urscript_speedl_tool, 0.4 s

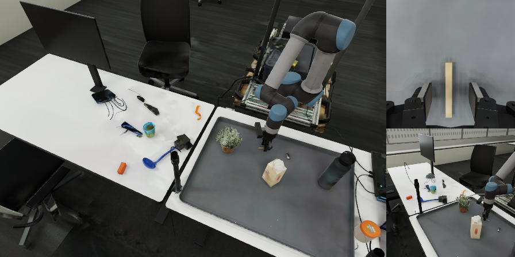R 413 1111 803, 0 100 0, 1 0 100, 38. Camera 1138, 0 77 64, 100 0 0

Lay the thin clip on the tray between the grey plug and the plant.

speedl(in_tool([-0.019, -0.008, -0.174, 0.01, -0.01, 0.00]), a=5)
rq_move(109)
